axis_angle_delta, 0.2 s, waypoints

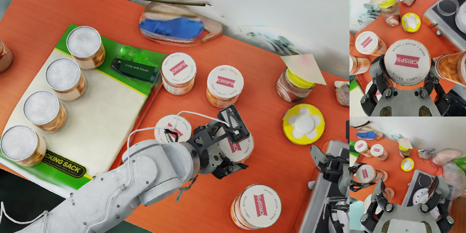R 445 -271 255, 75 14 -64, 18 -98 0, 120. L 436 -71 127, 50 -59 -64, -76 -64 0, 93. Camera 193 1 1051, 29 7 -95, 22 -98 0

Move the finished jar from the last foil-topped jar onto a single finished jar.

right position: 0.0 0.0 0.0
left position: 0.0 0.0 0.0; rotation: 0.01 0.07 -1.00 0.1; gripper: 7.0
